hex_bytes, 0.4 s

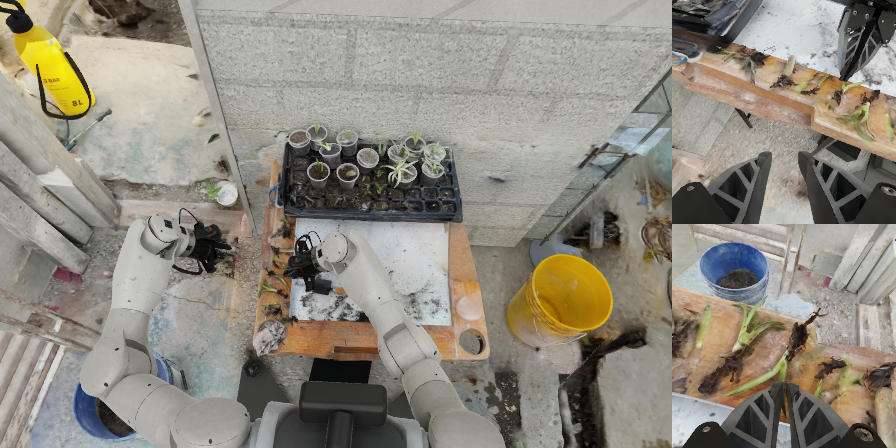R -122 1237 486, -67 74 -2, -20 -16 97, 5. L -286 1154 521, 52 83 20, 35 0 -94, 21. Camera 1296, 1 88 47, 100 -2 0

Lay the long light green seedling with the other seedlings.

7C57F183B801801807C2E800800800800800800BBC
